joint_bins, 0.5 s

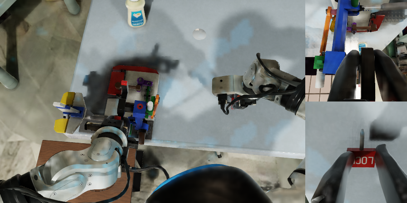R joints -82 -81 85 1 31 44 56, 254 -267 38, -2 2 -100, 91 -42 -3, 33. L joints -119 74 -95 -41 40 -19 -51, 271 53 168, 62 -26 -74, 43 90 4, 12. Camera 111 33 661, 33 -11 -94, -32 -95 0

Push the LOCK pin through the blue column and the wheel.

128 128 128 128 128 128 128 0 153 162 122 154 153 117 206 0
